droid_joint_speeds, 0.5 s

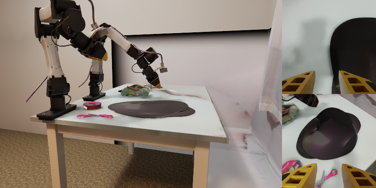R joints -37 69 67 -83 -53 -83, 229 -185 251, 53 61 -59, 75 -66 -1, 34. L joints -2 95 57 -16 -5 -9, 415 184 91, 59 8 -80, 15 -99 2, 32. Camera 551 -893 243, -22 96 -18, 98 22 0

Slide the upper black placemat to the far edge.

[0.00, 0.00, 0.00, 0.00, 0.00, 0.00, 0.63, -0.02, 0.01, -0.01, 0.02, -0.01, 0.00, 0.66]
